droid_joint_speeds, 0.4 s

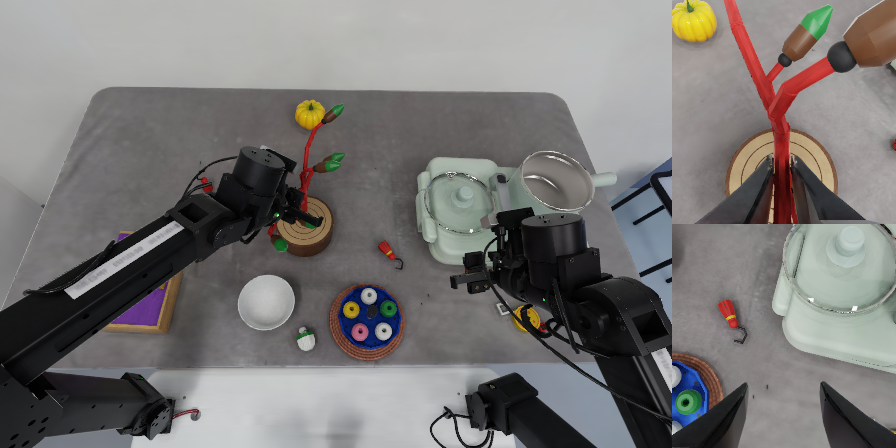R joints 14 49 60 -63 1 3, 222 -257 223, 56 11 -82, 19 -98 0, 42. L joints -37 87 69 -24 -4 -5, 362 55 197, 63 -37 -68, -49 -87 1, 8. Camera 0 6 770, 46 -4 -89, -1 -100 4

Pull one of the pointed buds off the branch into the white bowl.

[0.00, 0.00, 0.00, 0.00, 0.00, 0.00, 0.54, 0.27, 0.03, 0.03, -0.05, 0.60, 0.56, 1.00]
